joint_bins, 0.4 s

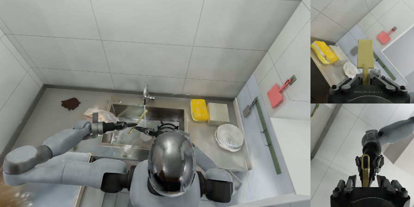R joints -53 61 -17 121 -87 26 9, 306 177 516, 13 97 18, -54 -9 84, 45. L joints 48 20 24 -117 -112 9 62, 326 184 528, 26 -96 -10, -62 -25 75, 14. Camera -149 42 1443, 57 3 -82, 8 -100 2

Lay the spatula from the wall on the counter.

110 104 143 131 134 119 156 116 128 141 144 135 125 114 140 0
